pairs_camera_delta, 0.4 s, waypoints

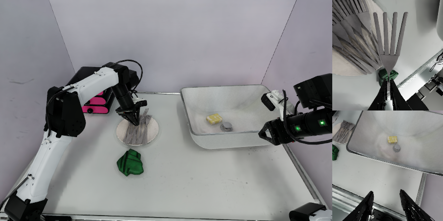R 322 69 560, -22 27 94, 94 -22 28, 50. L -131 55 784, 33 85 41, 82 -4 -57, 5. Camera 677, 2 -75 -66

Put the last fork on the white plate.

R: position x=+0 y=+0 z=+0 rotation rx=+0.0 ry=-0.1 rz=+0.0 grip=+1 | L: position x=-13 y=+4 z=+77 rotation rx=-11.1 ry=-18.0 rz=-19.1 grip=-5
